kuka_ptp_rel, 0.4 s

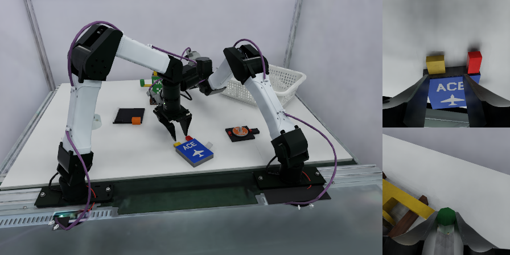R joints 22 143 94 42 0 0, 624 -54 54, 91 38 -14, 38 -92 0, 22. L joints -52 111 80 -54 -6 -82, 214 7 42, 11 -1 -99, 50 -87 6, 45. Camera -575 52 607, 82 -9 -56, -11 -99 0

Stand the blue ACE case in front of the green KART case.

R: GRIP(0.0)
L: PTP_REL {A1 0.00, A2 0.03, A3 -0.05, A4 0.03, A5 0.17, A6 0.21}
L: GRIP(46.1)
